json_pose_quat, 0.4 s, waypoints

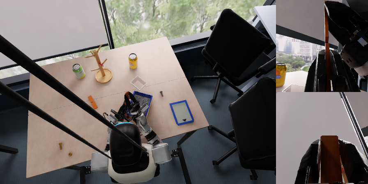R 303 -12 264, 63 32 71, 65 -71 -26, 25. L 282 7 191, 62 -52 59, -70 -70 11, 5. Camera -87 -39 1041, 46 -3 -89, -11 -99 -2
{"right": {"position": [0.303, -0.012, 0.264], "rotation": [0.379, -0.383, -0.019, -0.842], "gripper": 0.025}, "left": {"position": [0.282, 0.007, 0.191], "rotation": [0.364, 0.434, -0.124, 0.815], "gripper": 0.005}}

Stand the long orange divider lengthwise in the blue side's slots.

{"right": {"gripper": 0.038}, "left": {"position": [0.282, 0.008, 0.191], "rotation": [0.361, 0.440, -0.128, 0.812], "gripper": 0.000}}
